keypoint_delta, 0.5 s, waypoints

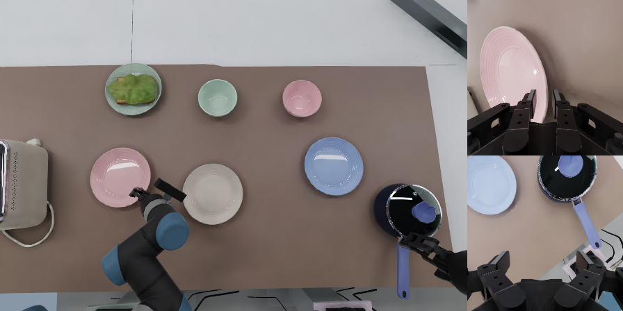R 404 558 -113, 0 100 2, 75 2 -66, 85. L -277 824 28, -52 79 33, 66 61 -43, 22. Camera 869, 1 98 18, 100 -1 0

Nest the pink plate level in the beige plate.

R500500500 L490515507
